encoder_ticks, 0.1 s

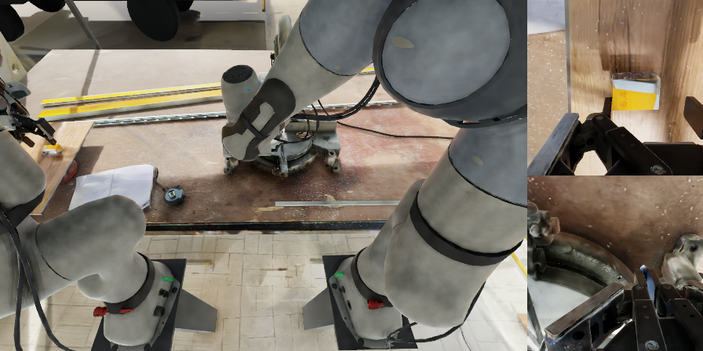R joints 58 8 -18 -140 -10 155 47, 405 24 104, 17 0 -99, -4 100 0, 8. L joints 34 25 12 -106 -8 132 43, 457 757 129, 1 1 -100, -11 99 1, 71. Camera -124 -26 705, 59 -1 -81, -2 -100 -1
2713,2139,1844,459,1938,3810,2584,8,2436,2338,2180,839,1960,3552,2540,71

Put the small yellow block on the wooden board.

2713,2140,1844,460,1937,3810,2585,0,2429,2306,2187,836,1973,3514,2531,71
